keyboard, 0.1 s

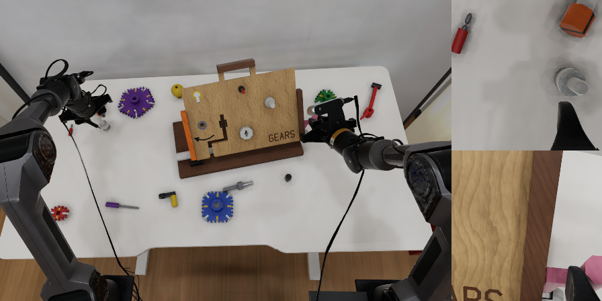R 203 754 425, -22 64 73, 96 0 29, 16. L -440 776 479, -12 96 24, 89 0 46, 37. Camera 873, -5 91 41, 100 6 0

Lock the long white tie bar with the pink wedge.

R> x16
